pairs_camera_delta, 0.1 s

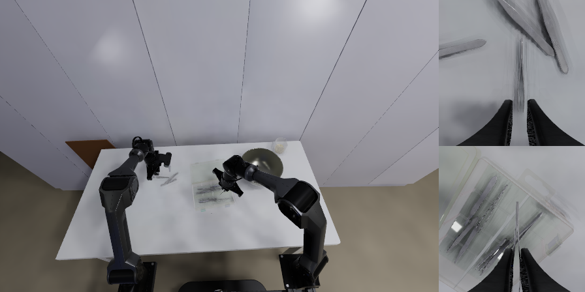R 27 193 884, -12 56 82, 72 61 -32, 6. L -320 134 997, -1 62 78, -2 78 -62, 11. Camera 913, -1 -62 -78

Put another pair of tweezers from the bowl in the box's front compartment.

R: position x=-13 y=+14 z=+4 rotation rx=-1.5 ry=+5.8 rz=+7.9 grip=-6 | L: position x=+4 y=-1 z=-2 rotation rx=-0.5 ry=+0.8 rz=-0.5 grip=-1
